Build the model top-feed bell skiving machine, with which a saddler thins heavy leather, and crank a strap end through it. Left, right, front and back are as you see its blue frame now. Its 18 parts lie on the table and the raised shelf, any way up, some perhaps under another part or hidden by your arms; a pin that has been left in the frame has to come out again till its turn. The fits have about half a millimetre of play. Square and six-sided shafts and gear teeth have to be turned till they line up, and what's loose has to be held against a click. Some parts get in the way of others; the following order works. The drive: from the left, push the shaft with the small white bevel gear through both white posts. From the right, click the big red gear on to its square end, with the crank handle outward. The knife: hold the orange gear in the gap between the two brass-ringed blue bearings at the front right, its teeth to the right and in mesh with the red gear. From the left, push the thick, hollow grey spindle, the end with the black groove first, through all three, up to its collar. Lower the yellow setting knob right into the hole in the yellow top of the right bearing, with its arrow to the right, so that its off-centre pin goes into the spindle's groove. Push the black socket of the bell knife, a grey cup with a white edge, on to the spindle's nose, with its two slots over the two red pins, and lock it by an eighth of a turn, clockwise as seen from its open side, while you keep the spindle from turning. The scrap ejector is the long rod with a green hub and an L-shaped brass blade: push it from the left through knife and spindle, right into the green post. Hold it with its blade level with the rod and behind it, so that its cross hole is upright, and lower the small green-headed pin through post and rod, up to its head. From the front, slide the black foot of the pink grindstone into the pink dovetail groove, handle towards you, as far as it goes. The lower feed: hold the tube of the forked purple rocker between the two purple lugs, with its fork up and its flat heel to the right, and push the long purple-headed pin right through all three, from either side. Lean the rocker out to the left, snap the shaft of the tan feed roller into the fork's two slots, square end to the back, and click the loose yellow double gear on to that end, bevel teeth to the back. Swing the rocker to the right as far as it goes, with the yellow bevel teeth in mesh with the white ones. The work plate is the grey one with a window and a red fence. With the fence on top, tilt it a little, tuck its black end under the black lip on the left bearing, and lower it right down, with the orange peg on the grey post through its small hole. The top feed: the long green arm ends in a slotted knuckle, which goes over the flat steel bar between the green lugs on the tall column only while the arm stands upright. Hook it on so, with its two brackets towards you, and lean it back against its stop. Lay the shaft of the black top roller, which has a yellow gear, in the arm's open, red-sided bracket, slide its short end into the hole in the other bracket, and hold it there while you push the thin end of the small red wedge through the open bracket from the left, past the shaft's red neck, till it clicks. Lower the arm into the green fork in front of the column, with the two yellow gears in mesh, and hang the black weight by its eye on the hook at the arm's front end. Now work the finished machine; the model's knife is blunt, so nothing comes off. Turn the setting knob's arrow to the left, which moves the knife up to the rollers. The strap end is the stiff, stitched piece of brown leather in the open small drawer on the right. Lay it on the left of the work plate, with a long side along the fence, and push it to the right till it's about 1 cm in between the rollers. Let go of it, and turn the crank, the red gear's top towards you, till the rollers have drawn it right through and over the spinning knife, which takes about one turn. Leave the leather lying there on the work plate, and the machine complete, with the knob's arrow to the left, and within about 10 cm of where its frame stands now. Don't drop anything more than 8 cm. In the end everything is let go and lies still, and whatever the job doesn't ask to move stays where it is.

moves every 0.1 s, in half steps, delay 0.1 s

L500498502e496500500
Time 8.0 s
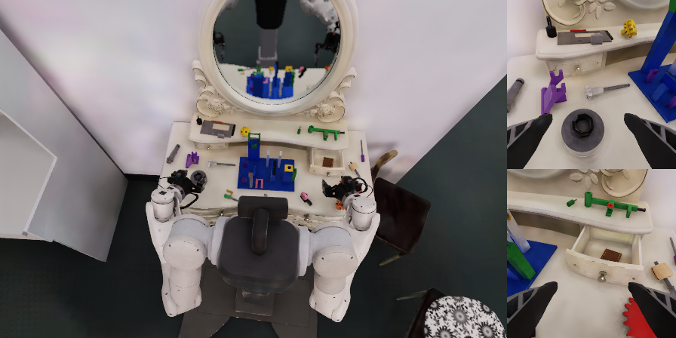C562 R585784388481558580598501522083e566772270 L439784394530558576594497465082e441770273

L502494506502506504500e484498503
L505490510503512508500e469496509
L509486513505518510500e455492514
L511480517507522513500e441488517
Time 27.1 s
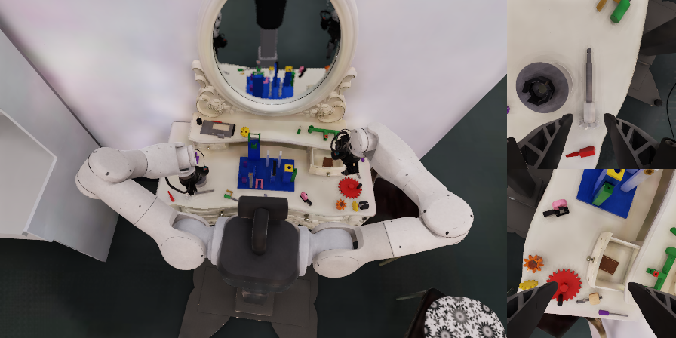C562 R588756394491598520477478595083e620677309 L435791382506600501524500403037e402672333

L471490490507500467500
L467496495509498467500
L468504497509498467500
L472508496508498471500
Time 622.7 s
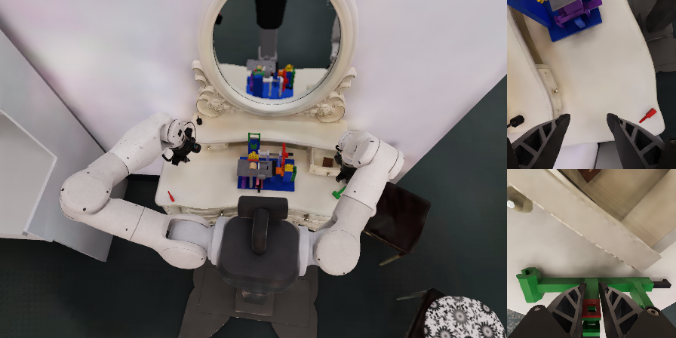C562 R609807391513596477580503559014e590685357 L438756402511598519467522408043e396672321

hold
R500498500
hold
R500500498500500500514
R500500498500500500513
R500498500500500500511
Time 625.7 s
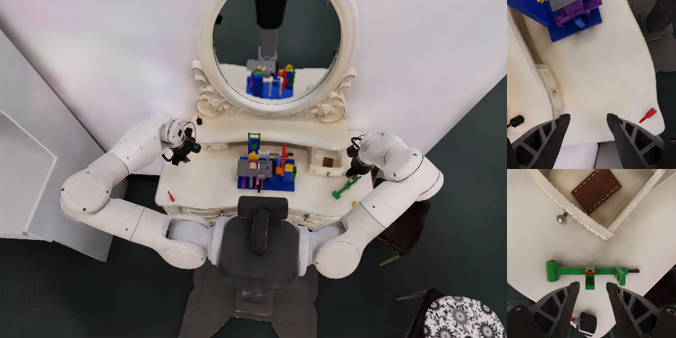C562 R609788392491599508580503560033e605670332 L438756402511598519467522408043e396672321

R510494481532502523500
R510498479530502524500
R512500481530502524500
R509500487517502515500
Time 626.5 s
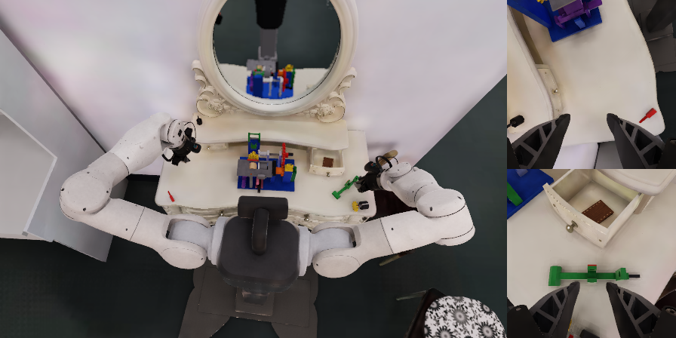C562 R613789386467585540580503560033e619676309 L438756402511598519467522408043e396672321

R506510496515502511500
R506514496513502511500
R506512496511500509500
R504510496511500507500
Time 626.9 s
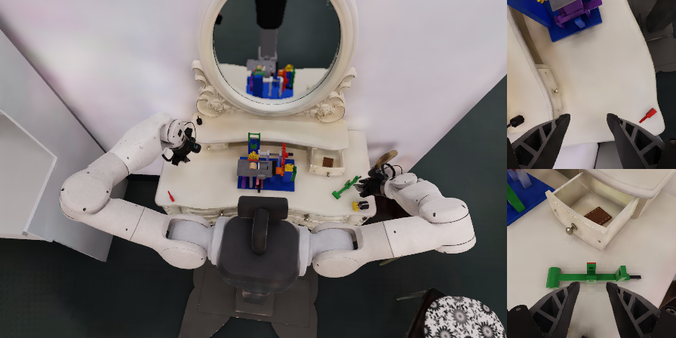C562 R613791385461579548580503560033e621679306 L438756402511598519467522408043e396672321

R502506498506500505500
R502506500504500504500
R502506502506500503500
R502510500506502503500
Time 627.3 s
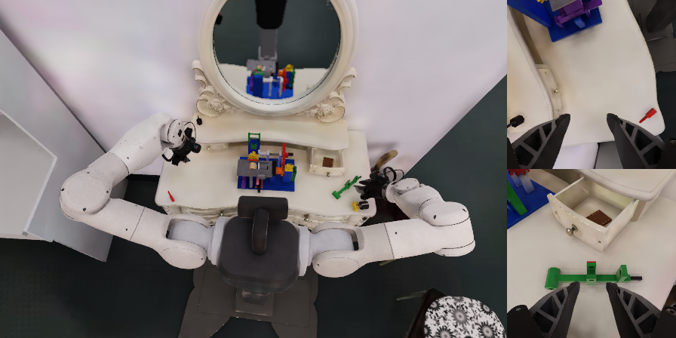C562 R614792385459575552580503560033e623682305 L438756402511598519467522408043e396672321

R502510498506502503500
R500508498506500505500
R502510500504500506500
R502510500504500504500
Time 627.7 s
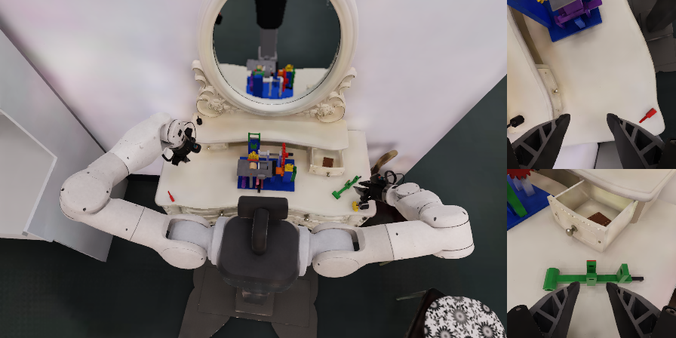C562 R614794385457572555580503559033e624685304 L438756402511598519467522408043e396672321

R500508500506500503500
R502508498506500505500
R502512498506500505500
R502510498504500504500
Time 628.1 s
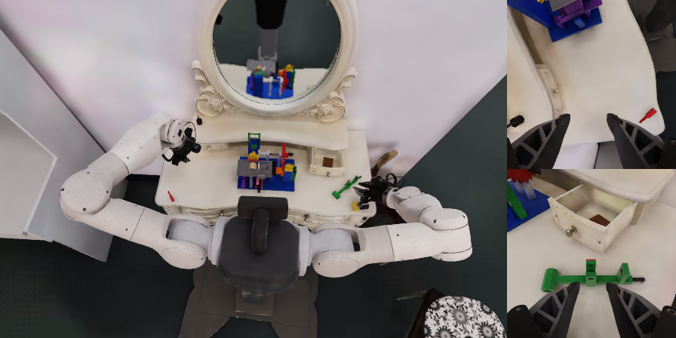C562 R614796385455568558580503560033e625688303 L438756402511598519467522408043e396672321

R500506498
hold
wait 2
R495508506
R491514513
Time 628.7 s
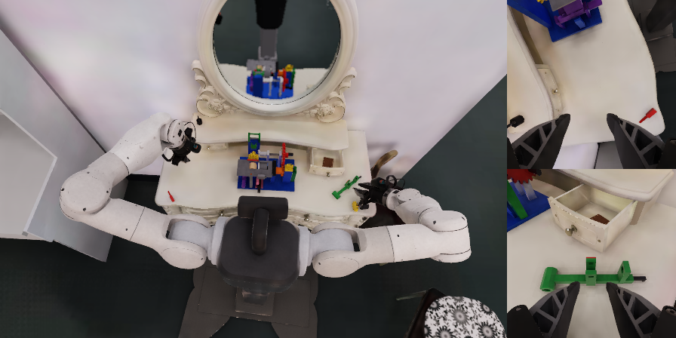C562 R613797385454567558580503560033e625691303 L438756402511598519467522408043e396672321

R489516515
R491514515
R491512513
R491510513
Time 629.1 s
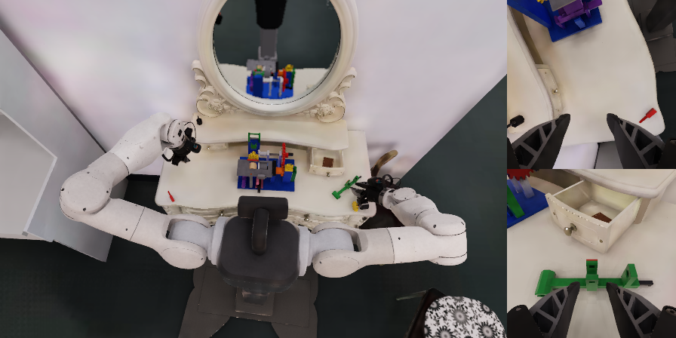C562 R611800387454567558580503560033e626695302 L438756402511598519467522408043e396672321

R493508511
R495506510
R497508508
R497508508
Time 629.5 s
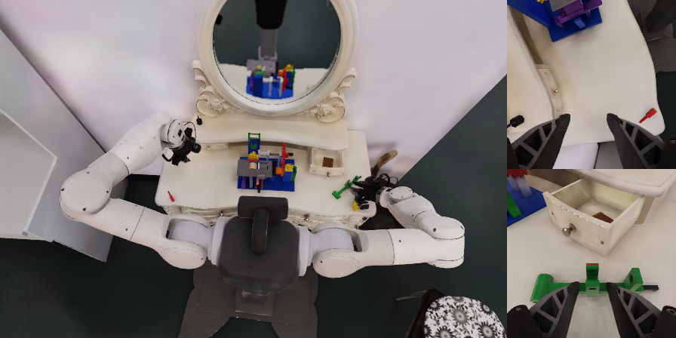C562 R610802389454567558580503560033e627699301 L438756402511598519467522408043e396672321

R497506508
R497504508
R497506506
R497506506
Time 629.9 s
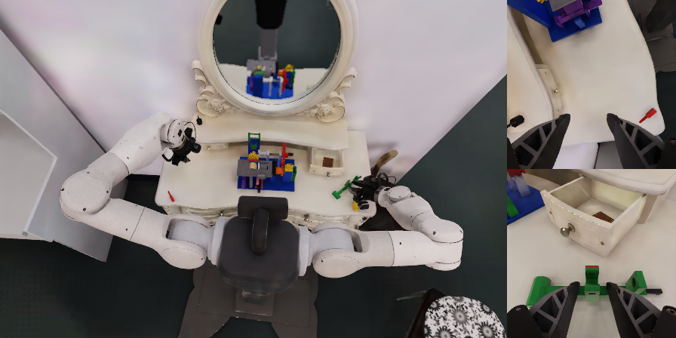C562 R609803390454567558580503560033e627702300 L438756402511598519467522408043e396672321

R497506506
R497504508
R497504506
R497504506
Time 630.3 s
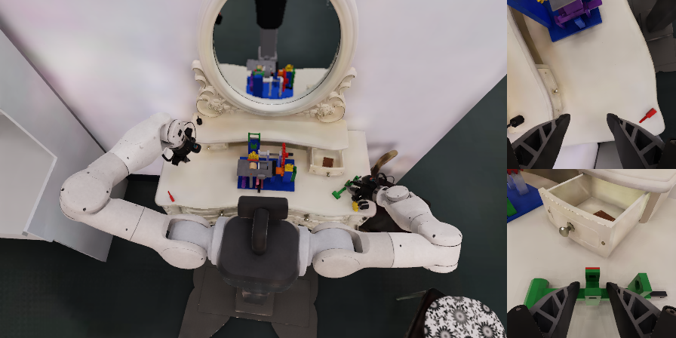C562 R608804391454567558580503560033e627705299 L438756402511598519467522408043e396672321

R497506506
R497504508
R497502510
R499500508
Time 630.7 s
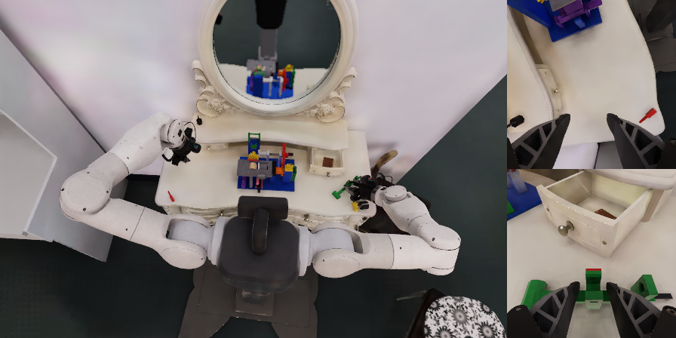C562 R607806392454567558580503560033e627708298 L438756402511598519467522408043e396672321

R500498504
hold
R500498502500500498467
R500498502500500498467
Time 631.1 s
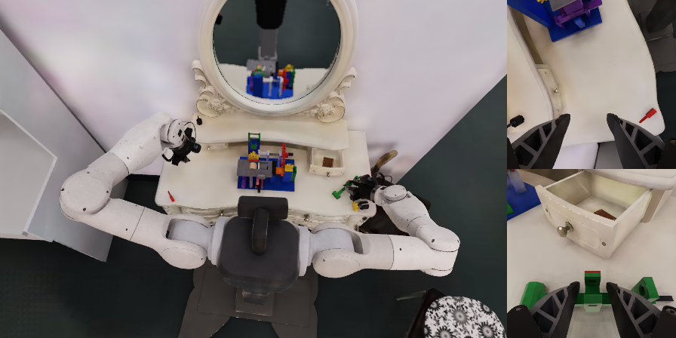C562 R607806392454567558580503560027e627709298 L438756402511598519467522408043e396672321

R500498500500500498480
R502498500500500500487
R500500500500500500487
R500500502500500500487
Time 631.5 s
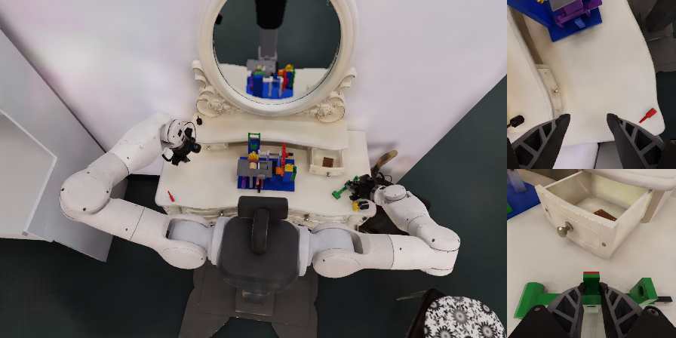C562 R607806392455567558580502560014e627708298 L438756402511598519467522408043e396672321

hold
hold
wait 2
R500476500
R500454500
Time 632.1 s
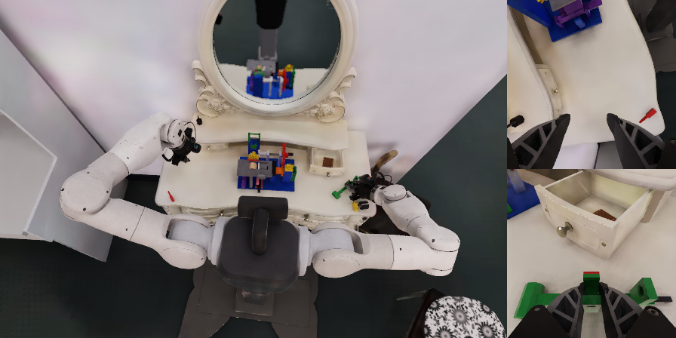C562 R607805393454567558580503559014e627707299 L438756402511598519467522408043e396672321

R498444500
R490450497502498498490
R468446507509494493490
R449442514515492491490
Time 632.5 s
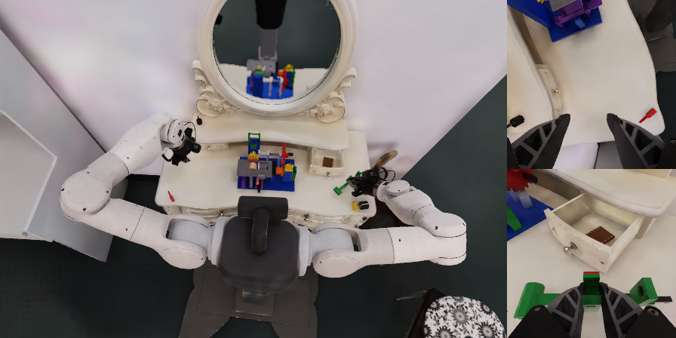C562 R605793394455566560580499561014e626692303 L438756402511598519467522408043e396672321

R433442518519490490490
R431444516521488488490
R456466508511492493490
R484488501
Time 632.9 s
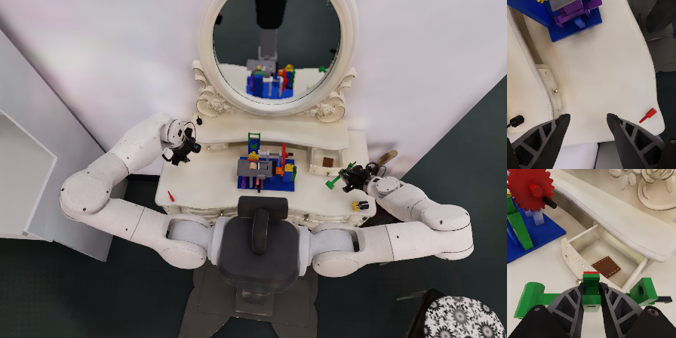C562 R593783397456562565575486565014e623684304 L438756402511598519467522408043e396672321

hold
hold
R500498504502500498490e498498502
R507494515503498488490e495490508
R512490529506494473490e490478521
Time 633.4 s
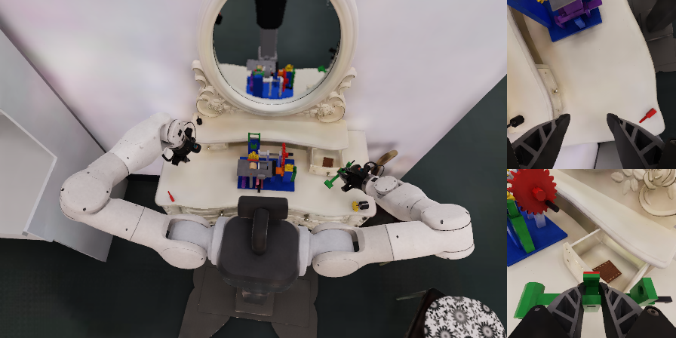C562 R594783398458563565574483565014e622682305 L438756402511598519467522408043e396672321

R512480545511490463490e483470532
R501472560516486455490e477464542
R486460575522482448490e472464554
R457448590528476446490e465464565
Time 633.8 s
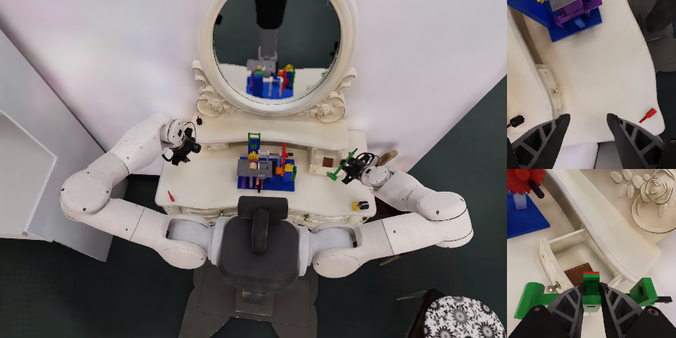C562 R597778408471566569561457566014e619677312 L438756402511598519467522408043e396672321

R420438597536468447490e460470574
R376430599542460450490e455478582
R333426586549454458490e449486586
R293420567554450469490e445496587
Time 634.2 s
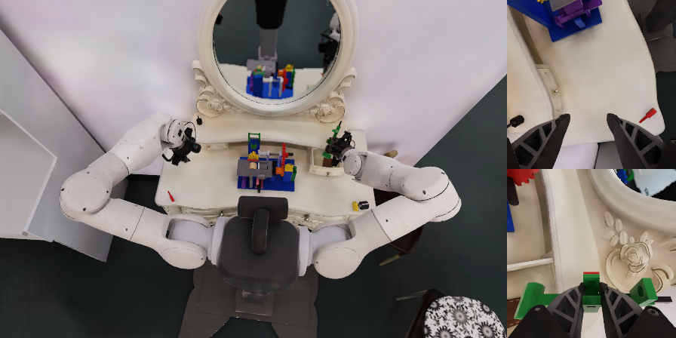C562 R575762431476551583518418555014e609671328 L438756402511598519467522408043e396672321

R266424535553448482490e445506585
R254424504550446492490e444514579
R261426474546448500490e448520571
R289428451541454509490e453522560
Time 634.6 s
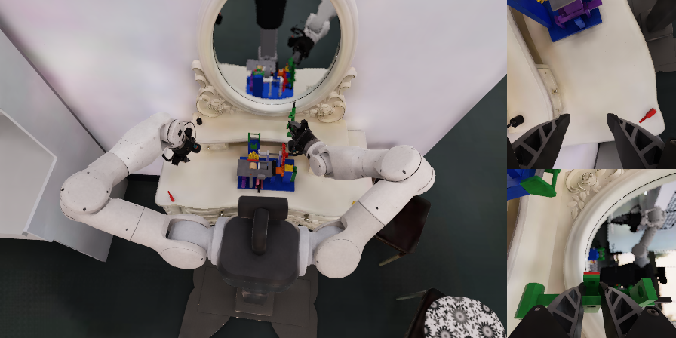C562 R528744434449521583495402522014e599673343 L438756402511598519467522408043e396672321

R327438442533462511490e460522547
R373452446525472512490e469520537
R425472464513484509490e482514522
R468492483504494504490e493506509
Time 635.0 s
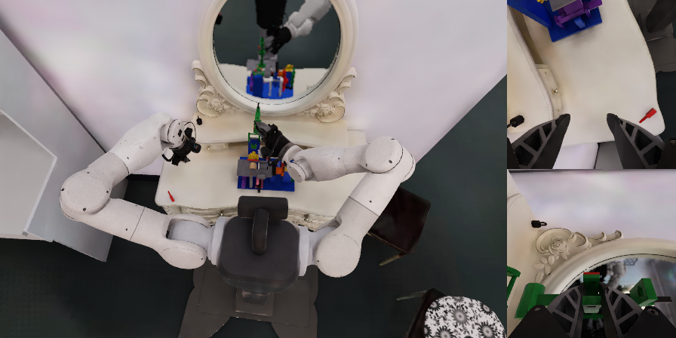C562 R501734425432502573500400503014e593676351 L438756402511598519467522408043e396672321

R492500495
R498502498
hold
hold
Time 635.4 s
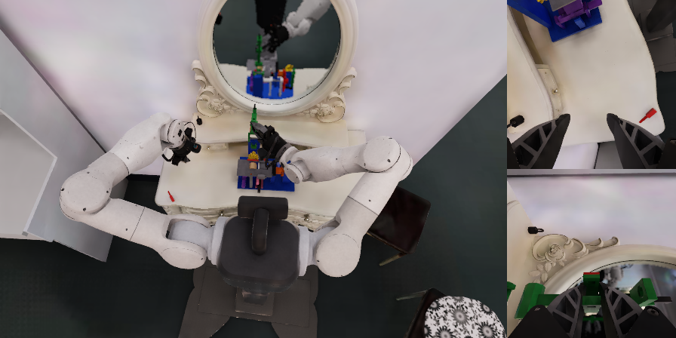C562 R500734424432501573500400502014e592677352 L438756402511598519467522408043e396672321

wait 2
R498508498
R498512498
R500516500
R502514500
R502514500
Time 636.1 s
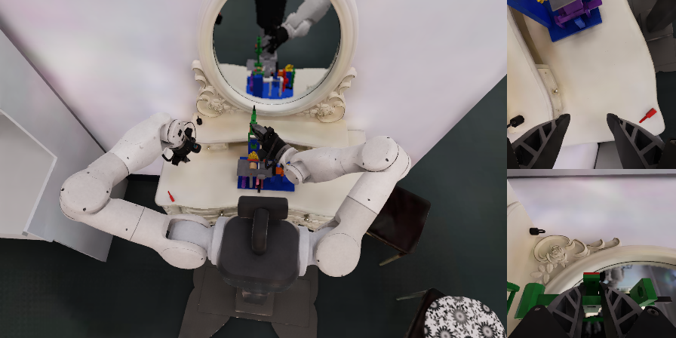C562 R500736424431501573501400502014e592678352 L438756402511598519467522408043e396672321

R500512500
R500512502
R500510500
R500510500
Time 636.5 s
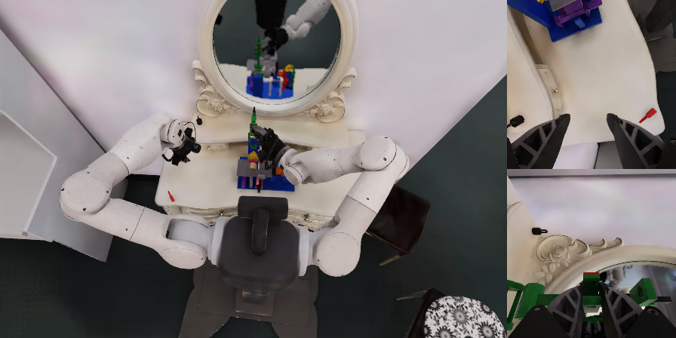C562 R500738424431501573501400502014e591679353 L438756402511598519467522408043e396672321

R500512500
R502512500
R502512500
R502512500
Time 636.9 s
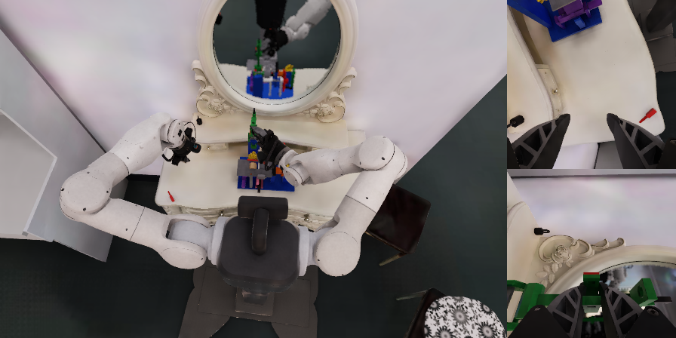C562 R500740424431501573501400502014e591680354 L438756402511598519467522408043e396672321

R500512500
R500510500
R500504500
hold
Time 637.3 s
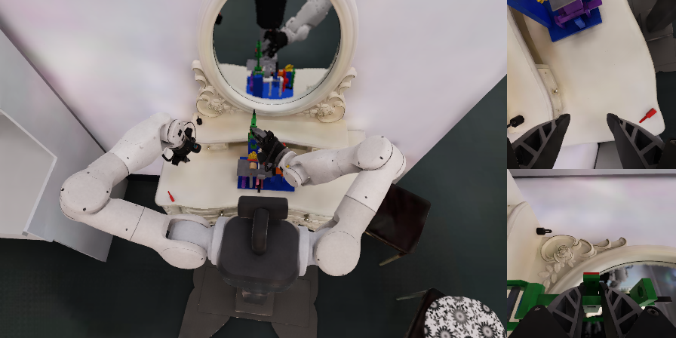C562 R500741424431501573501400502014e590681355 L438756402511598519467522408043e396672321

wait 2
R502504502500498500490
R504508502502498500490
R504510502502498500490
R502508500
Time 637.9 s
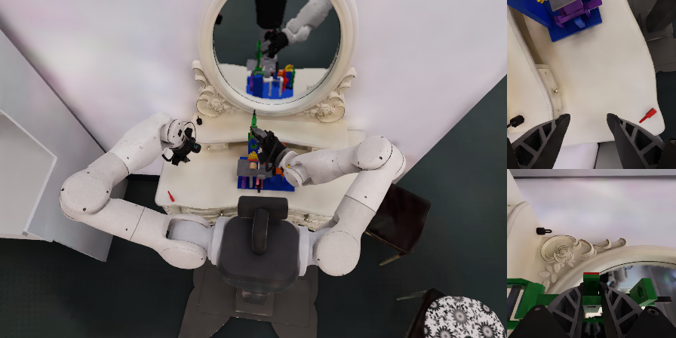C562 R501742424431500572501400501014e591682355 L438756402511598519467522408043e396672321

R502504500
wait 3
R500504500
R500508500
R500508500
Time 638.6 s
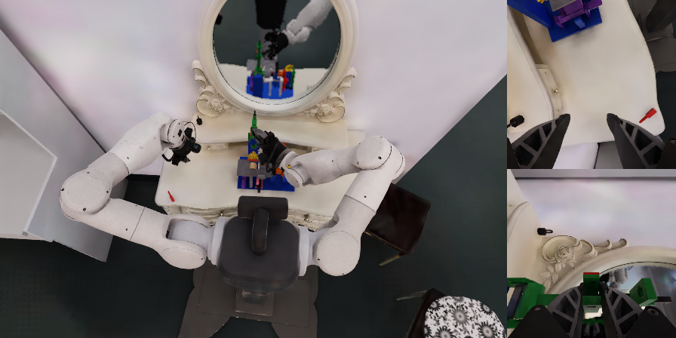C562 R501743424430500572501400501014e590683356 L438756402511598519467522408043e396672321

R502508500
R500506500
R500508500
R500508500
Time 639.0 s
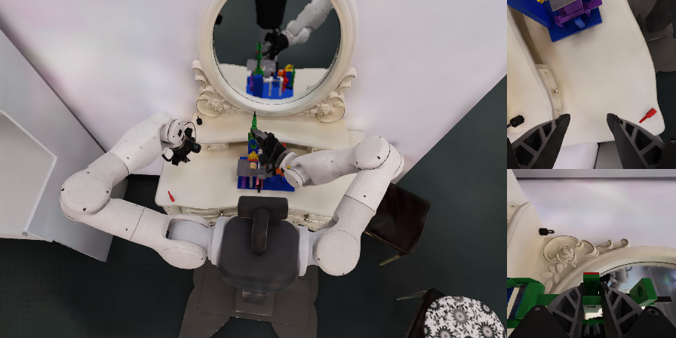C562 R501744424430500572501400501014e590684356 L438756402511598519467522408043e396672321

R500508500
R500510500
R500510500
R500510498
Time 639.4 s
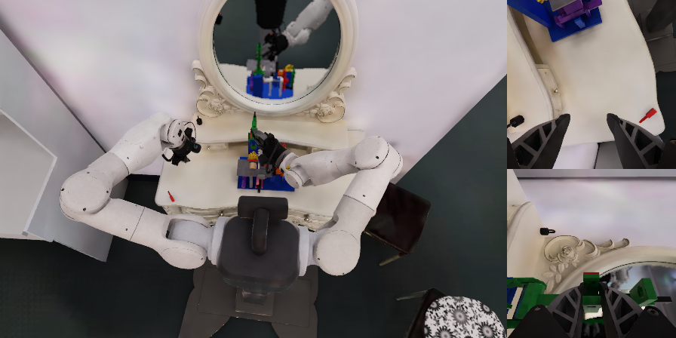C562 R501746424430500572501400501014e590684357 L438756402511598519467522408043e396672321

R500510498
R500510500
R500510500
R500510500
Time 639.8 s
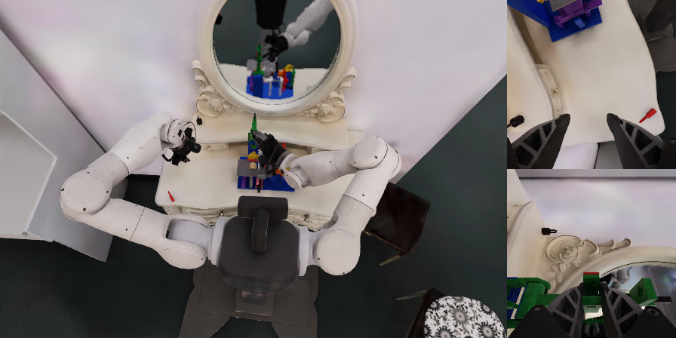C562 R501747424430500572501400501014e589685357 L438756402511598519467522408043e396672321

R502508498
R500506498
R500504500
R500504500
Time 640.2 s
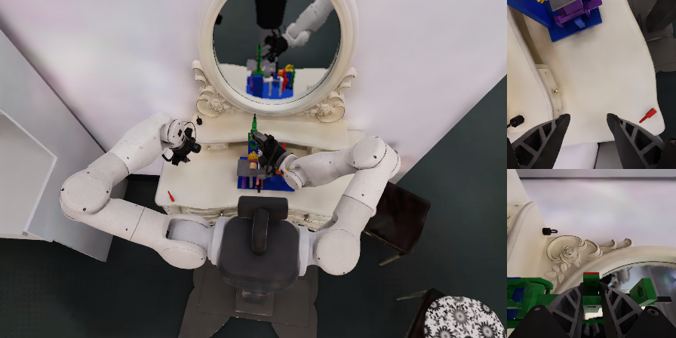C562 R501747424430500572501400500014e589686357 L438756402511598519467522408043e396672321

R500504500
R500504500
R500504500
R500504500
R500504500
R500500500
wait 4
R500500504494500500490
R501498508488500501490
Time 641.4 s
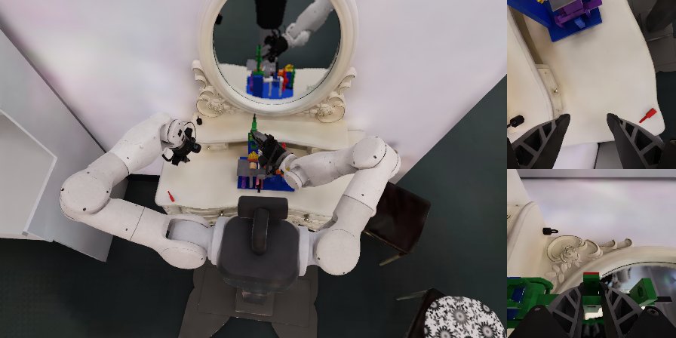C562 R501747424430501572501400502014e589685357 L438756402511598519467522408043e396672321

R503498508486500501490
R500500500500500500490
R500500500500500500490
hold
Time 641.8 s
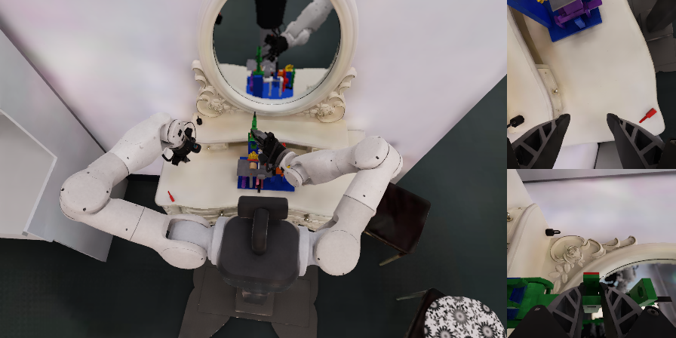C562 R501747425430504572501400506014e590684356 L438756402511598519467522408043e396672321

hold
hold
hold
R502498502496500500490
R502496504492500501490
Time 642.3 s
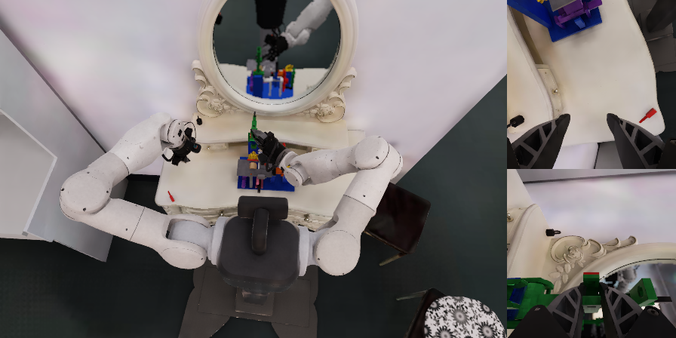C562 R501747425430505571501400508014e590683356 L438756402511598519467522408043e396672321

R502496506488500501490
R503496508486500501490
R502496506492500501490
R500496506492500501490
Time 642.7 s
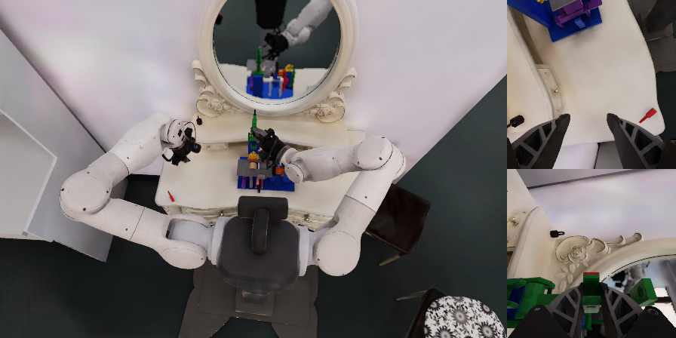C562 R501747427430511570501401516014e591681355 L438756402511598519467522408043e396672321

R501498508488500501490
R501498510486500501490
R503498508486500501490
R503498508486500501490
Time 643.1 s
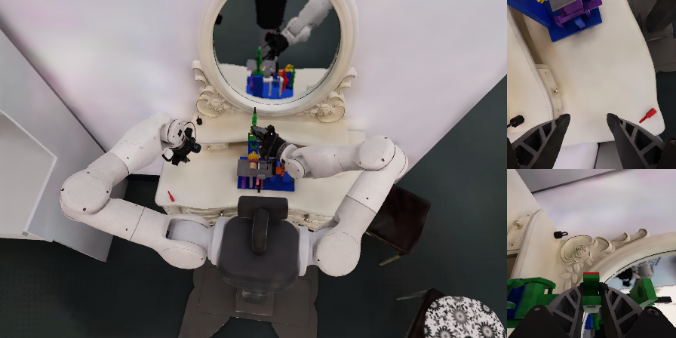C562 R501747428430517569501403526014e591679354 L438756402511598519467522408043e396672321

R501498508486500501490
R500500500500500500490
R500500500500500500490
hold
